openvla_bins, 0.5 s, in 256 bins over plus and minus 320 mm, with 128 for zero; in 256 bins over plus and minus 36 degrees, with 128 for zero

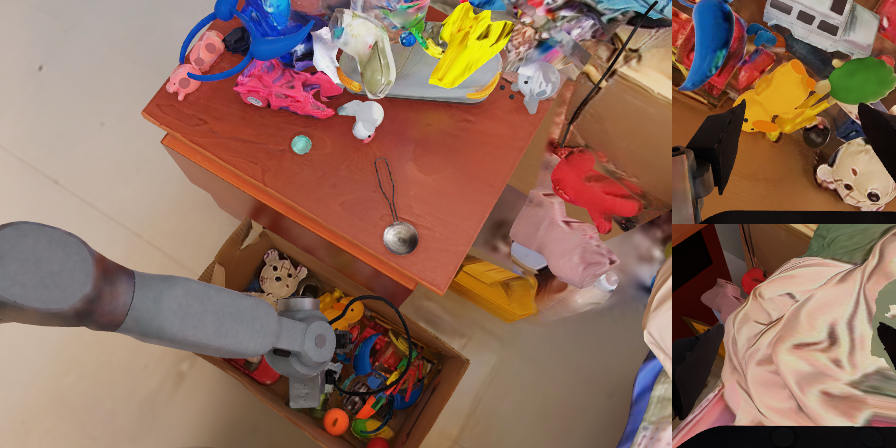R 556 189 502, -7 -62 78, 99 -10 0, 92. L -29 216 1065, 7 19 98, -100 2 7, 71. Camera 1254, 0 -27 -96

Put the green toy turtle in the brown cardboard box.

128 128 128 128 128 128 255 126 117 83 128 128 128 198
